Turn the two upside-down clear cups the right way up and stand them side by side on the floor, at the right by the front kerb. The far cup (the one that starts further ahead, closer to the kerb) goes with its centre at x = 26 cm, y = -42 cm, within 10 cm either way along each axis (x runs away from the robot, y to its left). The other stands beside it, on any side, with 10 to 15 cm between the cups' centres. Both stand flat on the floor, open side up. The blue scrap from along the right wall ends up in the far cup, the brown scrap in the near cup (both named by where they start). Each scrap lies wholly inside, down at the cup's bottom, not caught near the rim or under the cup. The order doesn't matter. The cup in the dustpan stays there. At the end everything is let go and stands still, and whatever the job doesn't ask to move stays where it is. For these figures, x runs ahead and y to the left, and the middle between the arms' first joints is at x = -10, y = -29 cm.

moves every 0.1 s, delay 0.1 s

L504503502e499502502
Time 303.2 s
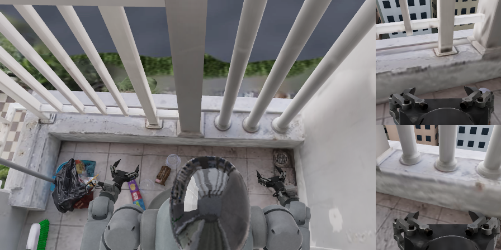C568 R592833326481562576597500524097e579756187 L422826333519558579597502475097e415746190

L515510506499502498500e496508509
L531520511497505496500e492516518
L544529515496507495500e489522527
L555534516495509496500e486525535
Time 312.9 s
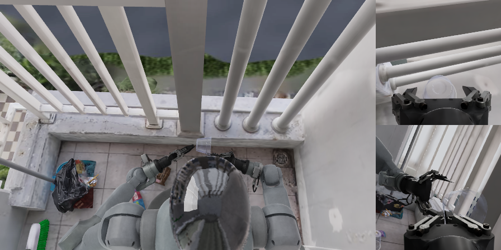C568 R515797334405503532528458586002e591776220 L502793343587485546495402478091e395763238

R510517502502497489499 L475516498503502509500e480481509
R509523501502496485499 L477523492505504513500
R507516501502497488499 L482519495504502511500
R506515501503497488499 L482519494504502510500
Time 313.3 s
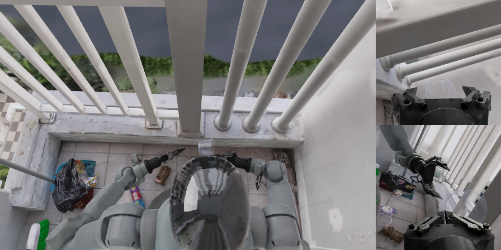C568 R519806334406519528516452586002e595776223 L492800341591496542507404474091e387756240

R507522501503496485499 L479524491504504513500
R505514502502497490499 L481519495503503511500
R505514501502496490499 L482518494504502511500
R507523500502495485499e513497510 L479524491505503514500
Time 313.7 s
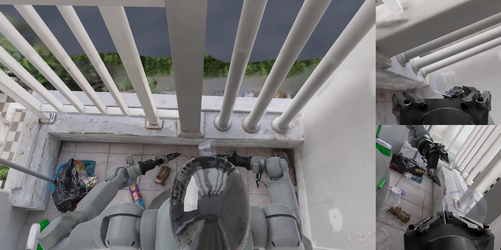C568 R522813335409534525503447585002e598776226 L485808337592508538521407469091e383750242

R505515501502496489499e513496508 L483518494504503510500
R504515500502496489499 L483516495504503510500
R507522500502496485499 L479523492505504514500
R504514500502497489499 L483518494504503511500
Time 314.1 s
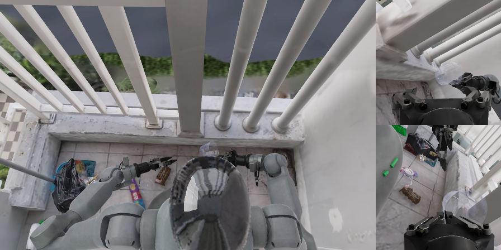C568 R525822335416550521488445583002e601775230 L478817333591523533535414462091e379745242

R504515501502496489499 L484516494504503510500
R508522501502495486499e511497511 L480522491505504513500
R505515501502496490499e511496509 L483517493503503510500
R508517500502496489499 L485517492503503510500
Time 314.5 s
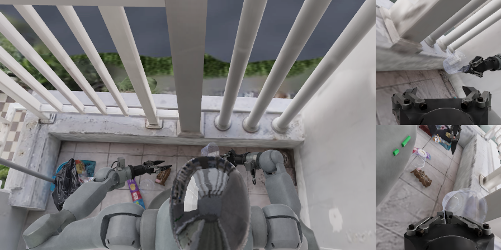C568 R527830336425564519474446580002e603775233 L471825329588537530547423456091e376739243

R513523502503496485499 L481523490505504513500
R509516501502496489499 L484517493504503510500
R510517501501496489499 L484517493504503510500
R518524504502496485499 L480522491505504513500
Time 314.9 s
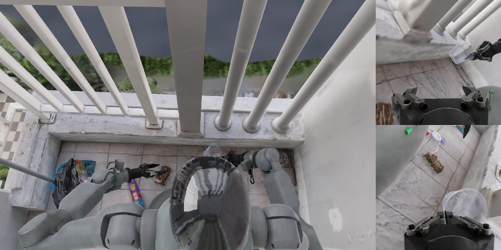C568 R532838337437575518461449577002e604775236 L464834325583549528556434450091e374735244

R514519502501497489499 L485517492503503510500
R515519501501497490499 L486515493503503509500
R522524504502496487499 L482519492505504512500
R519521503501496489499 L484517493504503511500
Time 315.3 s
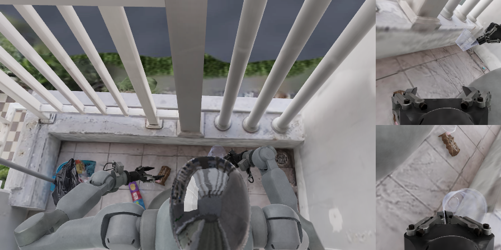C568 R539846339451585518449455573002e605775239 L457842321575561526563447443091e373732244

R519521503501496489499 L486516493503503509505
R525524504502496487499 L484518492504504511505
R523523503501497488499 L483518492504504511500
R523523503501497488499 L485517492504504510500
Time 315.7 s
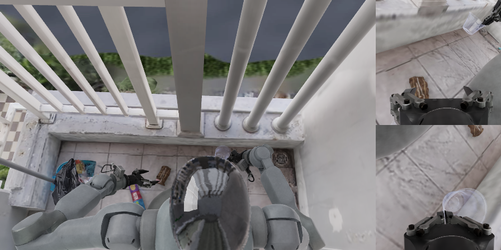C568 R549855341466592519438463569002e606775243 L450850317565571526568461438095e372729244

R525524504502496487499e505498510 L483519492504504511500
R523523503501496488499e505498510 L484518491504503511500
R519528502500497491499 L483519491504503511500
R514530502500498493499 L483520490504504512500
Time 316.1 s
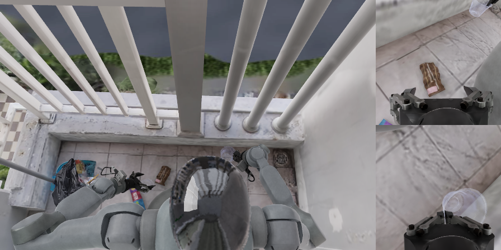C568 R558865344481596520429472564002e607775246 L443858314554580527569476432095e371728244

R510528499500499495499 L485517493503503510500
R503521499 L489514494503503508500
R500516498 L490513495503503507500
R499512499 L491511495502502506500
